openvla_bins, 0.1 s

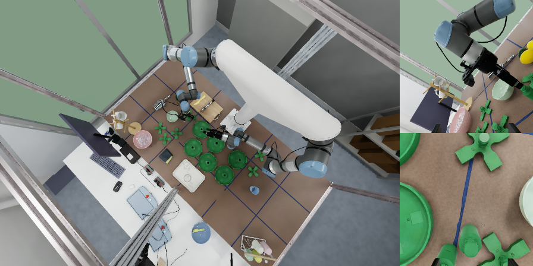R -130 -182 1428, 0 17 98, -84 -53 9, 88. L 46 -26 1220, -91 -33 25, 35 -30 89, 88. Camera 1503, 0 -17 -98

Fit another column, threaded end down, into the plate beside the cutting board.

128 128 128 128 128 128 255 128 128 128 128 128 128 255
